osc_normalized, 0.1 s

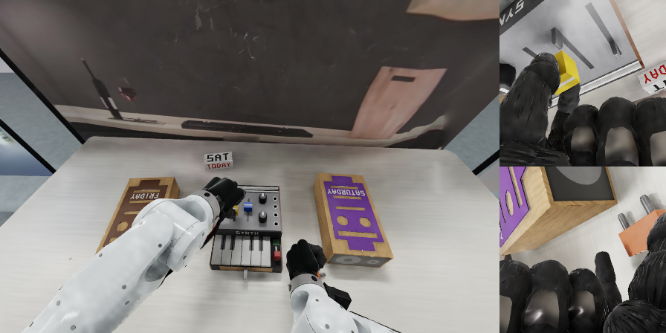R 334 -181 45, 6 -49 -87, -99 -15 2, 50, tips -16 -111 188, -17 -176 187, -4 -125 121, 9 -128 111, 20 -126 100. L 447 32 130, -2 -43 -90, 100 -4 -1, 15, tips 7 127 183, 0 161 181, 1 124 124, 13 124 111, 23 124 101. Camera 162 -14 613, 67 1 -74, 1 -100 -1

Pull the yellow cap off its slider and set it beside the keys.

[0.008, 0.018, 0.094, 0.055, 0.009, -0.012, -0.12, 0.000, 0.000, 0.000, 0.000, 0.000, 0.000, 0.000, 0.000, 0.000, 0.000, 0.000, 0.000, 0.000, 0.000, 0.000, -0.066, 0.069, -0.019, 0.009, -0.007, -0.003, 1.00, 0.000, 0.000, 0.000, 0.000, 0.000, 0.000, 0.000, 0.000, 0.000, 0.000, 0.000, 0.000, 0.000, 0.000, 0.000]
